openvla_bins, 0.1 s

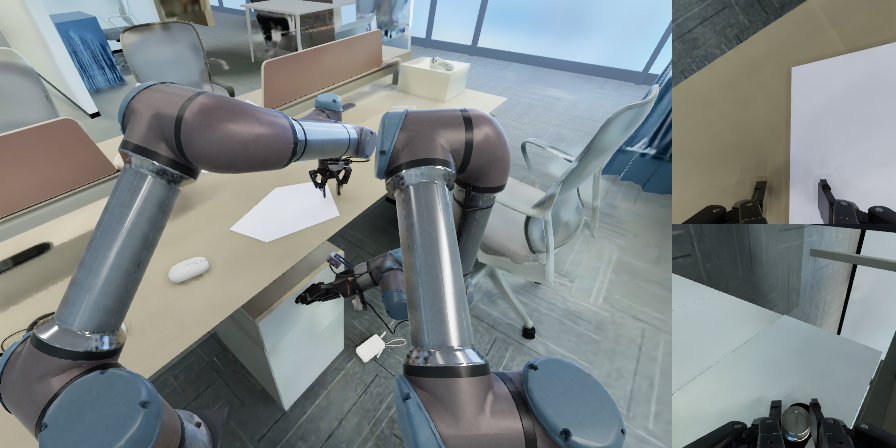R -87 223 946, -88 40 26, -40 -33 -86, 25. L -17 -107 1092, 2 75 67, -97 18 -18, 44. Camera 912, -2 -75 -66

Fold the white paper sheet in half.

128 128 128 128 128 128 0 128 129 129 128 128 128 129
